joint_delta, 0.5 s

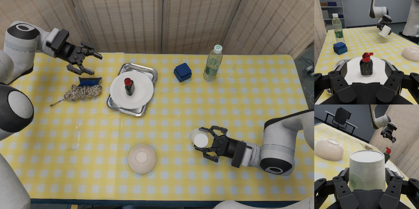R joints -43 28 6 -154 74 99 107, 325 -197 94, 37 93 -10, 84 -29 45, 64. L joints 27 58 -16 -67 -43 77 86, 630 221 174, -32 -90 -31, -94 33 0, 72. Camera 126 -22 898, 40 -1 -92, -3 -100 0

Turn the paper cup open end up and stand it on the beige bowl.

R504422556432532490249500
